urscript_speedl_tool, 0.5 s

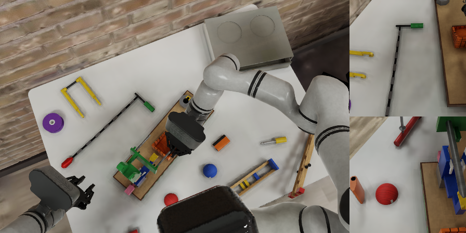R -5 946 162, -34 84 -42, -77 1 64, 4. L -225 852 65, 24 87 44, 77 11 -63, 25. Camera 990, 0 96 27, 100 0 0

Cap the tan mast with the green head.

speedl(in_tool([-0.008, -0.003, -0.005, 0.01, -0.03, 0.03]), a=5) # right
rq_move(255) # right
speedl(in_tool([0.000, 0.000, 0.000, 0.00, 0.00, 0.00]), a=5) # left
rq_move(153) # left
